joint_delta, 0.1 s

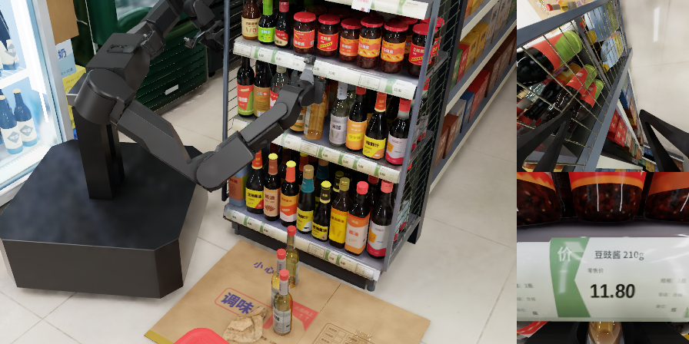R joints -58 7 23 -72 -53 32 49, 601 28 677, 45 88 -15, 89 -45 1, 34. L joints -58 -104 90 131 80 -81 -81, 264 296 662, 55 -1 -83, -58 72 -39, 99. Camera 582 -1615 1467, -8 82 -56, 99 10 0

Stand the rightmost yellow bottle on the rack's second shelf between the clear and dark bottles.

R517489492516526519433466
